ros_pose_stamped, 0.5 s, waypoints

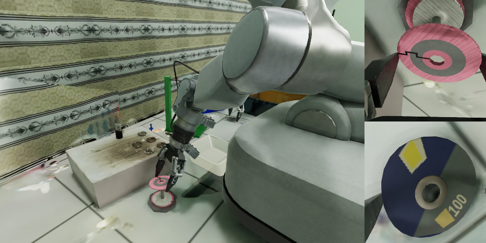R 366 -387 8, 9 15 -98, 86 -51 0, 98. L 160 348 77, 13 40 -90, -96 26 -2, 75. Camera -261 684 518, 64 -65 -40, -71 -70 0
right_pose: {position: {x: 0.3659, y: -0.3868, z: 0.0082}, orientation: {x: -0.866, y: -0.493, z: -0.076, w: 0.046}}
right_gripper: {position: 0.0980}
left_pose: {position: {x: 0.1596, y: 0.3478, z: 0.0774}, orientation: {x: -0.594, y: 0.774, z: 0.123, w: 0.180}}
left_gripper: {position: 0.0747}

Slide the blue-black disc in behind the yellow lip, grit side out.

right_pose: {position: {x: 0.3651, y: -0.3851, z: 0.0065}, orientation: {x: -0.865, y: -0.494, z: -0.072, w: 0.045}}
right_gripper: {position: 0.0639}
left_pose: {position: {x: 0.1593, y: 0.3478, z: 0.0773}, orientation: {x: -0.594, y: 0.775, z: 0.122, w: 0.180}}
left_gripper: {position: 0.0635}
